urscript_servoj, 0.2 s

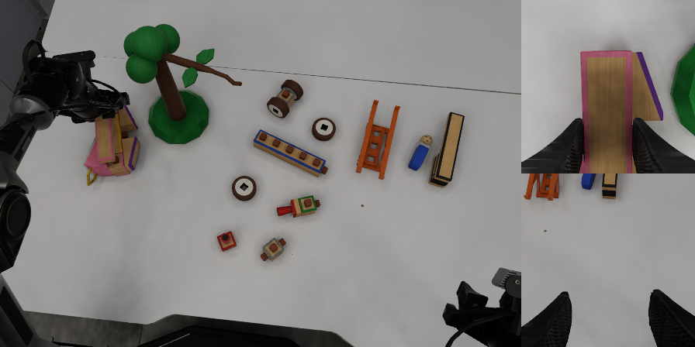R joints -5 43 -43 0 58 -1, 198 -323 262, 60 -5 -80, -9 -100 -1, 49. L joints 3 120 -94 5 53 -17, 471 361 99, 23 8 -97, 32 -95 0, 31. Camera 108 -23 870, 34 5 -94, 15 -99 0
servoj([-0.0934, 0.7485, -0.7424, -0.0002, 1.0140, -0.0095]) # right
rq_move(129) # right
servoj([0.0478, 2.0941, -1.6355, 0.0817, 0.9204, -0.2896]) # left
rq_move(176) # left

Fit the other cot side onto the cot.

servoj([0.0477, 2.1085, -1.6337, 0.0820, 0.8954, -0.2848]) # left
rq_move(205) # left
